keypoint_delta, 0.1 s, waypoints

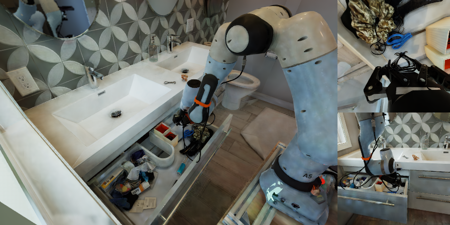R 90 722 759, -9 97 22, -92 0 -39, 76. Camera 524, 0 64 77, 100 0 0

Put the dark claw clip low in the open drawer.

R483544511462500488536499522
